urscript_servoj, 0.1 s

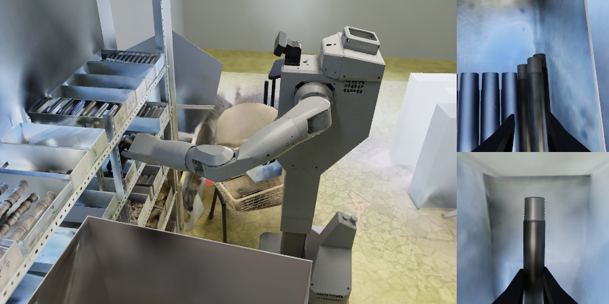R joints 26 -66 37 86 -37 -13 8, 189 -484 67, 22 15 -96, 59 -81 0, 17. L joints 79 46 -89 -70 118 38 -24, 828 269 533, 57 -21 -80, -4 -97 23, 29. Camera 140 1575 1577, 11 -82 -56, -99 -14 0
servoj([0.4454, -1.1520, 0.6477, 1.4923, -0.6461, -0.2330, 0.1350]) # right
rq_move(207) # right
servoj([1.3718, 0.8056, -1.5477, -1.2167, 2.0519, 0.6608, -0.4112]) # left
rq_move(174) # left

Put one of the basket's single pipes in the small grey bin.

servoj([0.4243, -1.1215, 0.6579, 1.4545, -0.6250, -0.2163, 0.1470]) # right
rq_move(225) # right
rq_move(173) # left
